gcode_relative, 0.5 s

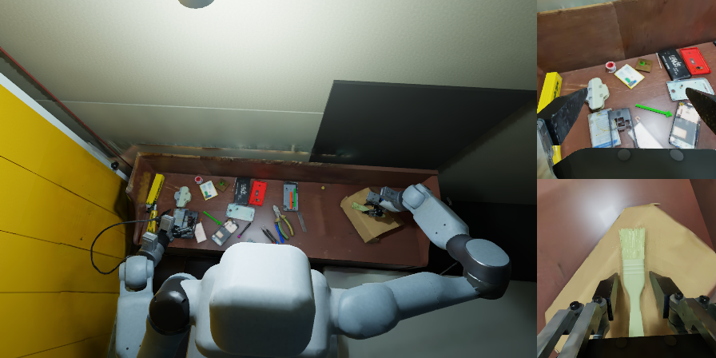R 406 -419 60, 10 33 -94, 96 -30 0, 37. L 298 341 218, 79 -20 -59, -25 -97 -2, 101. Camera 35 -7 1331, 36 2 -93, 6 -100 0

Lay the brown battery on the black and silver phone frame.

T1 G91 G1 X0.1 Y-1.0 Z38.4 A0.1 B-0.2 C0.0 S38.3
